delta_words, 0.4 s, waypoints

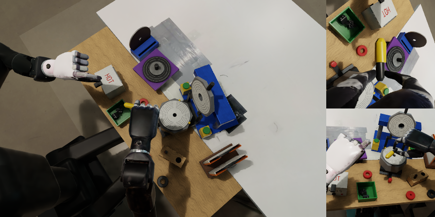R -86 681 197, -21 76 62, 10 -61 79, 11, tips -19 89 179, -20 122 189, -27 87 128, -44 92 126, -64 97 121. L -201 614 265, 91 38 -14, 35 -91 -22, 31, tips -2 101 164, -4 155 169, 13 111 115, 30 104 112, 46 110 111. Camera 917, -1 96 27, 100 1 0

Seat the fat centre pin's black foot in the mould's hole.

R left 28 up 22 away 33 tipaway 1 ccw 9 tipleft 15 close 11t500500500 L left 1 up 1 near 2 cw 1 open 6t500501500i500499500
